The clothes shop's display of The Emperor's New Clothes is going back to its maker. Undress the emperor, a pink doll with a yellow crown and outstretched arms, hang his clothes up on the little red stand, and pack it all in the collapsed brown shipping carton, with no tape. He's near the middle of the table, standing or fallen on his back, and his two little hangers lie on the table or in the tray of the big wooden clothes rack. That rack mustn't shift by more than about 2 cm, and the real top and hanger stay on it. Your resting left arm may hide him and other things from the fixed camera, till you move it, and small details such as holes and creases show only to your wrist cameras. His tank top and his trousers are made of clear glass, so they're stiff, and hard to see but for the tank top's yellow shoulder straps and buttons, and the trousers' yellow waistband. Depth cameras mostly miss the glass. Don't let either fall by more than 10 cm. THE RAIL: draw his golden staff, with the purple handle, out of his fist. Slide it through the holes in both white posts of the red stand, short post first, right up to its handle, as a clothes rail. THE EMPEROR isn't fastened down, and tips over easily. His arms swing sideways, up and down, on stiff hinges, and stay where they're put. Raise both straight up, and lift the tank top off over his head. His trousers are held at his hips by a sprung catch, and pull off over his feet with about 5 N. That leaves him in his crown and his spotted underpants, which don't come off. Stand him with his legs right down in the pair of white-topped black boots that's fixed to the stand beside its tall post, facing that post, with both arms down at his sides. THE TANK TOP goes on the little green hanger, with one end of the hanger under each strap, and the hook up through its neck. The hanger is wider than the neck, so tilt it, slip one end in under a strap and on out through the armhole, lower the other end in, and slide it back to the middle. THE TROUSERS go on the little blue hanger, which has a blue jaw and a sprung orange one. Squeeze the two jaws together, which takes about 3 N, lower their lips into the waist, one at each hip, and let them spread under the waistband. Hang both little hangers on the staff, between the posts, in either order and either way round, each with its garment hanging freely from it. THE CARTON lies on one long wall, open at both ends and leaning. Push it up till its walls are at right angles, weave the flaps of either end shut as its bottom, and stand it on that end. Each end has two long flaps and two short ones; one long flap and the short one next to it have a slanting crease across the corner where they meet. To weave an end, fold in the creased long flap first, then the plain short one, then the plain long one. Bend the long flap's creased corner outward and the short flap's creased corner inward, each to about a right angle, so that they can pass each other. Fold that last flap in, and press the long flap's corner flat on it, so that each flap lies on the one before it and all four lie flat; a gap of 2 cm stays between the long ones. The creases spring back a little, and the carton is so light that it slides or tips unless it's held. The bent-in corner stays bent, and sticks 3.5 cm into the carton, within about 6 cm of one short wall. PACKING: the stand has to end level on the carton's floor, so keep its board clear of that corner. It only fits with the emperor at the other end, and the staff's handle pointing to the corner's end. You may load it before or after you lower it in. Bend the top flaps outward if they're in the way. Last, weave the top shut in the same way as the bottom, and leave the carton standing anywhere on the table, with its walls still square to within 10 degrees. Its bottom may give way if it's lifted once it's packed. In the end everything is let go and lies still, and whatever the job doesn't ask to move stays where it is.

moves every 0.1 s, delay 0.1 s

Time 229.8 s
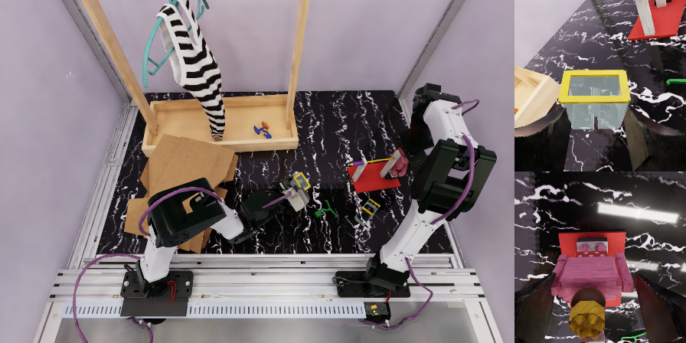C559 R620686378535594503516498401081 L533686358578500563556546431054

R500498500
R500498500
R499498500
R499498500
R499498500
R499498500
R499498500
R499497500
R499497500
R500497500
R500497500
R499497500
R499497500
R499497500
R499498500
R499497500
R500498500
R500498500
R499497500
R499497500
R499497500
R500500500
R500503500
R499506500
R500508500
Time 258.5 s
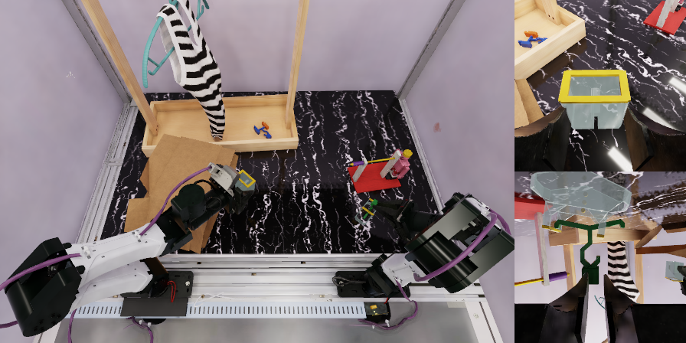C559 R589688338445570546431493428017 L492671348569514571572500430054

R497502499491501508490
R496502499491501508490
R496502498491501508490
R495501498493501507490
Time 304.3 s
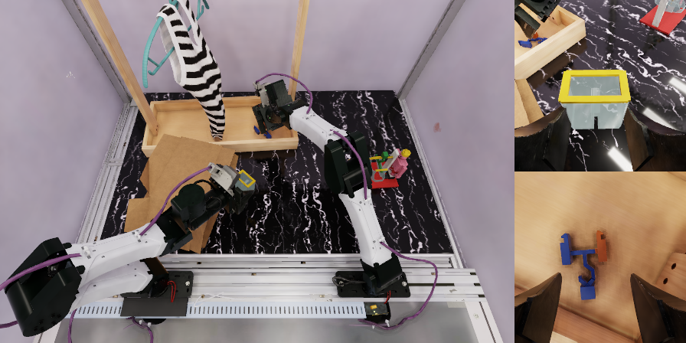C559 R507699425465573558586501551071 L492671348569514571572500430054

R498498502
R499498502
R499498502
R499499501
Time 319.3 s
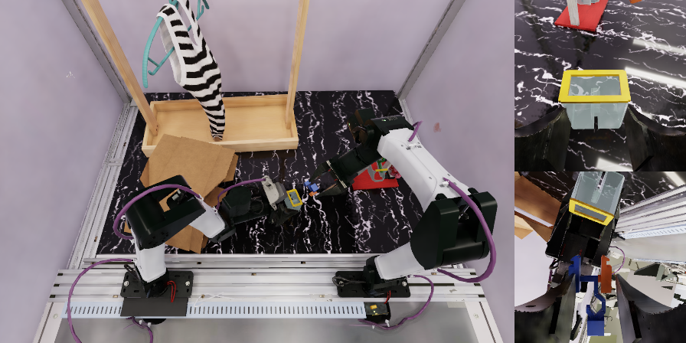C559 R536664340439579490550528418041 L529690342594510533533499406054

R487518500473513507490 L502500499
R490517500478509505490 L502499499
R491517499480507504490 L502499499
R492517498481506503490 L502499499
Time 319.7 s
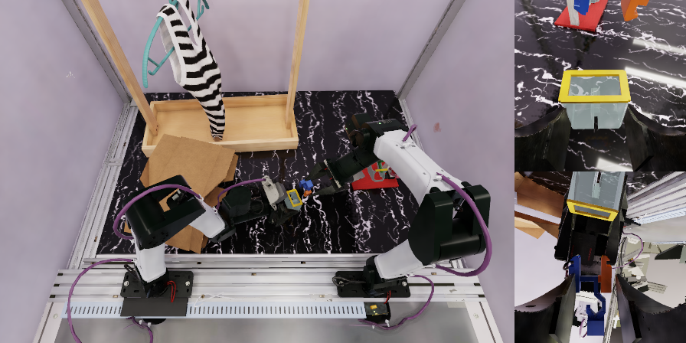C559 R533666341434574487539519410041 L529690342594510533533499406054

R492518498481506503490 L502500499
R492519498481506503490 L502499499
R492519497481505503490 L502500499
R492518496482504503490
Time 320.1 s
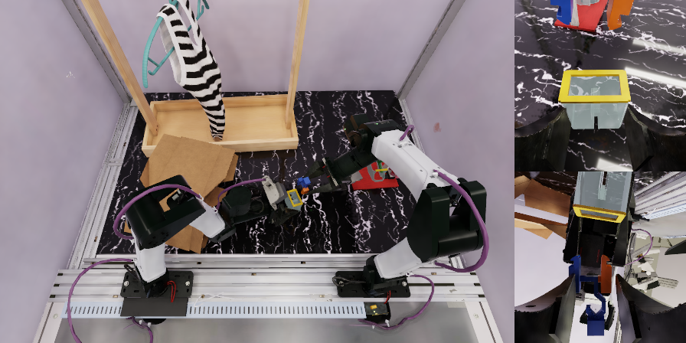C559 R532666343431571487534515407041 L529690342594510533533499406054

R494517494483503502490
R495516492484501502490
R496515491486501501490
R496515490486500501490
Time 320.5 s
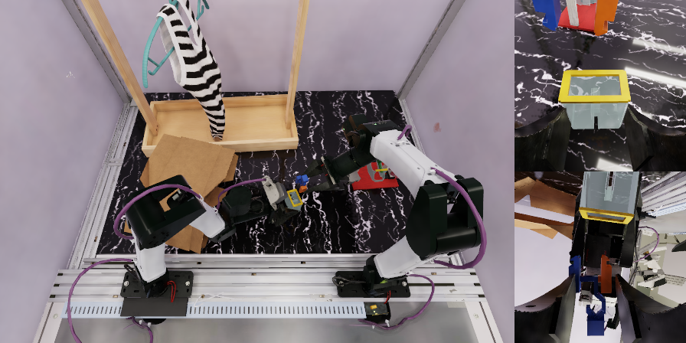C559 R531667345430570487531514406041 L529690342594510533533499406054

R497515490486500501490
R497515490486500501490
R497515490486500501490
R497515490486500501490
R497515490486500501490
R497515490486500501490
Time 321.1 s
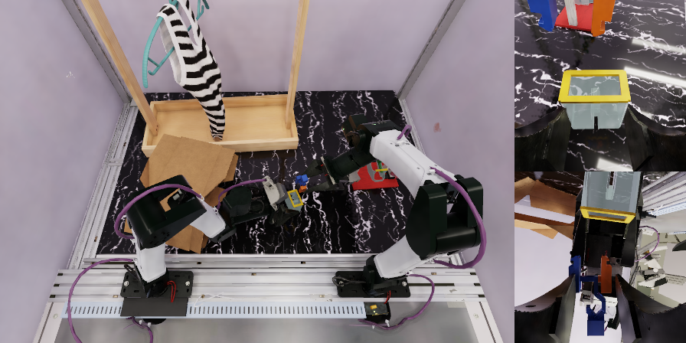C559 R530667344430570486531513406041 L529690342594510532532499405054

R498514491487500501490
R499509492491500500490
R500502494495500500490
R500499495497500500490
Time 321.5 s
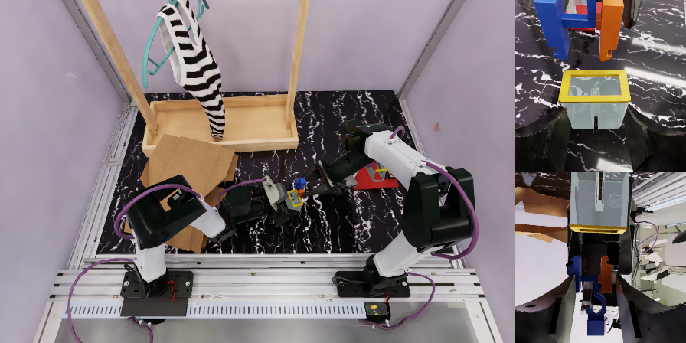C559 R530671343429568480531505405041 L529690342594510532532499405054

R500499495497500500490
R500499495
R500499495
R500499495
R500499496
R501499497
R501499498
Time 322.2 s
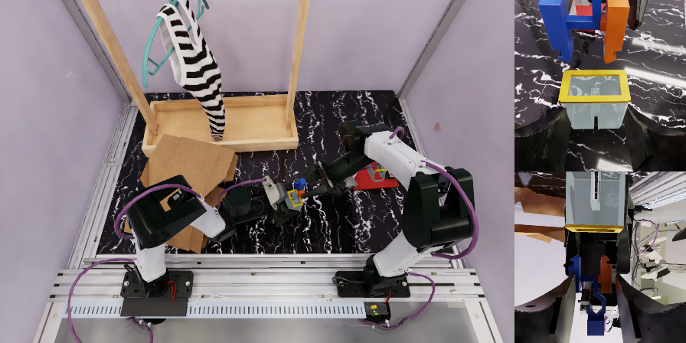C559 R530671342429567479531503405041 L529690342594509532532499405054

hold
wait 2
R500502499
R499505499499500501490
R499505500
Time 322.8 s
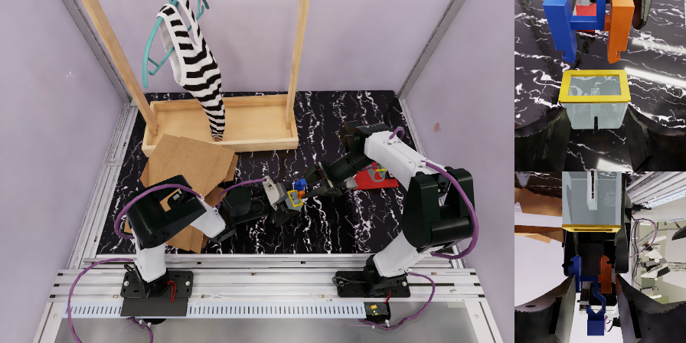C559 R530671342429567478531502405041 L529690342594509532532499405054

R498506501
R497508502
R497510502501501501490
R497510503
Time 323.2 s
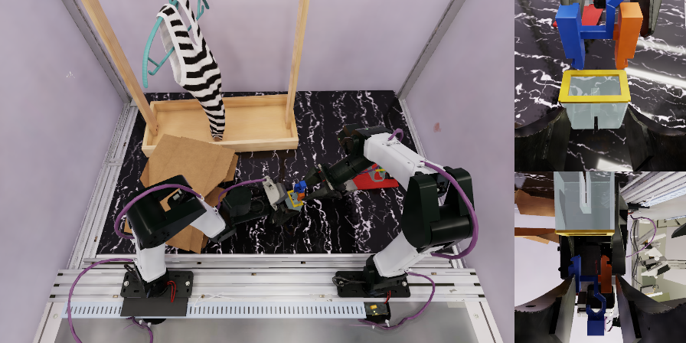C559 R530673340429566477531500405041 L529690342594509532532499405054

R497509504502501502490
R497506505
R497505506
R498503506
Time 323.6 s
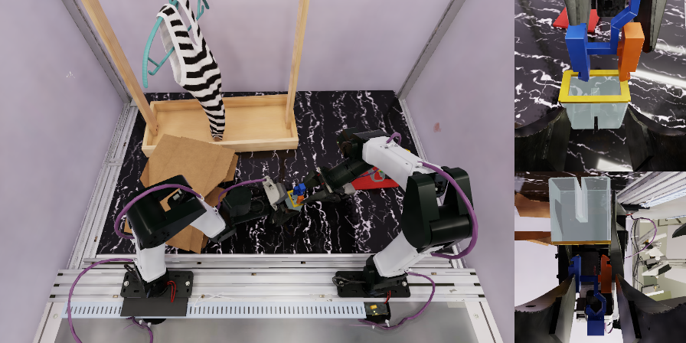C559 R529675340428566477530499405041 L529690342594509532532499405054

R498502506
R498503505
R498503505
R498503505
R498503504
R498503504
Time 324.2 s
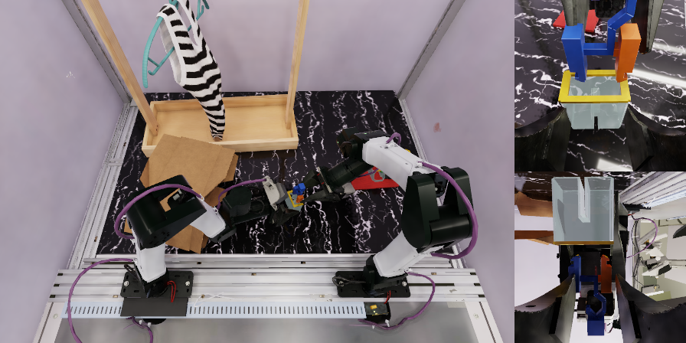C559 R529675340428565477530500405041 L529690342594509532532499405054

R499502504
R499502503
R499502503
R499502503
R499502503
R499502503
R500502503
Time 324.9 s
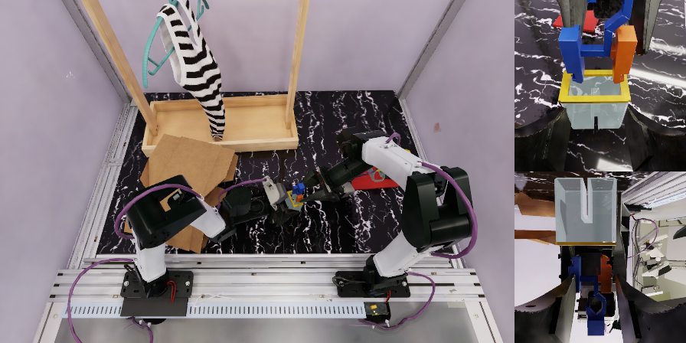C559 R529675341428566478530501405041 L529690342594509532532499405054

R500501502
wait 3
R500503501
R500506501499500500490
R500506500
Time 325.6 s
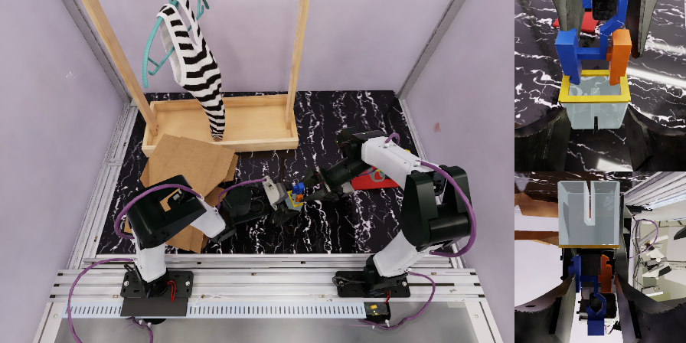C559 R529676341428566478530501405041 L529690342594509532532499405054

R500508500
R500508499
R499508500
R499508500500499501490
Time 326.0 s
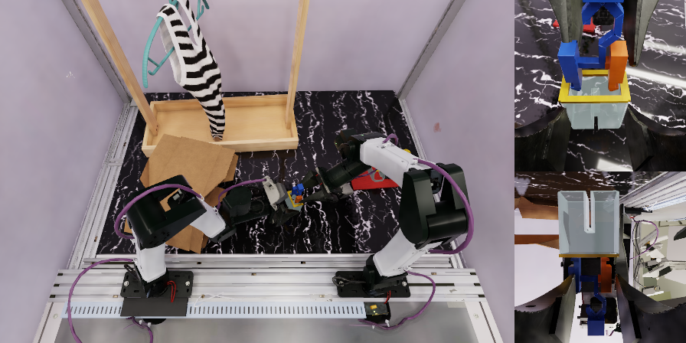C559 R529678341428565477530500405041 L529690342594509532532499405054

R499508501
R500506501
R500503500
hold
